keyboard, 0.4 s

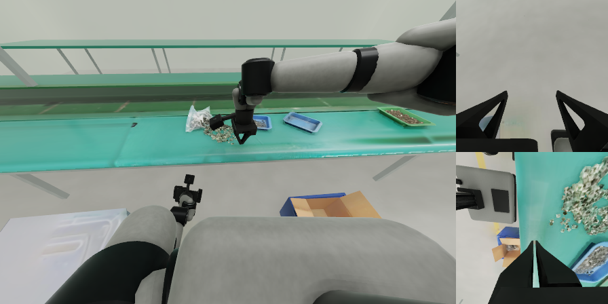R 51 313 359, 0 100 0, -13 0 99, 4. L -205 647 339, -10 64 77, 98 21 -5, 89. Base. Camera 358, 0 72 69, 100 0 0

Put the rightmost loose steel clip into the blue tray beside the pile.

R> r2 x4
